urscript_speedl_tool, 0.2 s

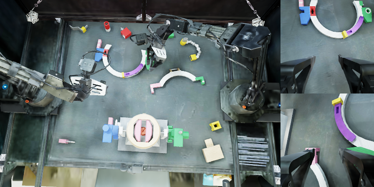R 39 933 394, -40 76 -52, -15 50 85, 44. L -186 897 302, 24 83 51, 96 -11 -27, 45. Camera 1008, 0 96 27, 100 0 0

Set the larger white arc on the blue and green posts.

speedl(in_tool([-0.114, 0.187, -0.144, -0.58, -0.42, -0.16]), a=5) # right
rq_move(67) # right
speedl(in_tool([0.096, -0.023, 0.103, 0.59, -0.56, -0.90]), a=5) # left
rq_move(55) # left
